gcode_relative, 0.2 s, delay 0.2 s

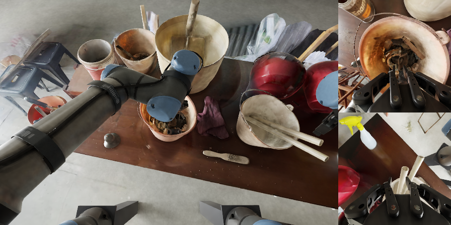R 340 -551 258, -20 -15 -97, -58 81 0, 45. L 446 0 171, -1 15 -99, 10 -98 -15, 26. Camera 151 1 790, 43 -1 -90, 0 -100 0

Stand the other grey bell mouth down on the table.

T1 G91 G1 X0.0 Y0.0 Z0.0 A0.0 B0.0 C0.0 S45.9
T2 G91 G1 X0.0 Y1.8 Z-10.4 A0.2 B0.0 C-1.7 S25.9
